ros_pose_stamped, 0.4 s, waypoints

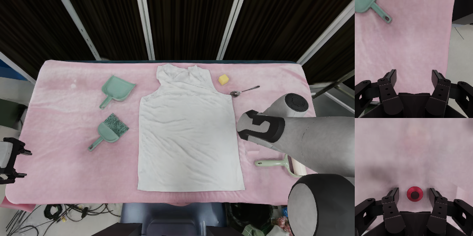R 501 -362 16, 0 0 -100, -100 -4 0, 51. L 315 498 205, 0 0 -100, -100 -4 0, 60. Camera 244 -20 851, 36 2 -93, 3 -100 0
right_pose: {position: {x: 0.5010, y: -0.3617, z: 0.0157}, orientation: {x: 0.720, y: -0.694, z: 0.000, w: 0.000}}
right_gripper: {position: 0.0515}
left_pose: {position: {x: 0.3155, y: 0.4978, z: 0.2051}, orientation: {x: -0.721, y: 0.692, z: 0.000, w: 0.002}}
left_gripper: {position: 0.0597}

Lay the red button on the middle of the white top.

right_pose: {position: {x: 0.5003, y: -0.3612, z: 0.0169}, orientation: {x: 0.718, y: -0.696, z: -0.002, w: 0.002}}
right_gripper: {position: 0.0004}
left_pose: {position: {x: 0.3156, y: 0.4979, z: 0.2049}, orientation: {x: -0.721, y: 0.692, z: 0.000, w: 0.002}}
